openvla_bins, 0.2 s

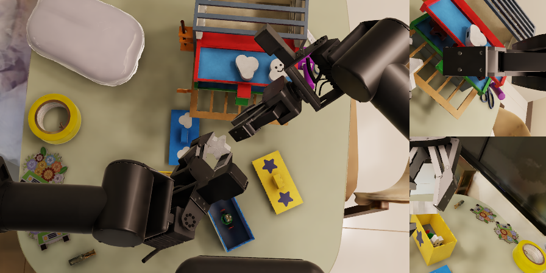R 66 -16 915, -76 51 41, 16 -46 87, 33. L 22 23 935, 37 -59 71, 63 72 27, 47. Camera 1168, 0 -22 -97

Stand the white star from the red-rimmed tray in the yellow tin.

124 130 130 130 130 129 77 128 128 128 128 128 128 3
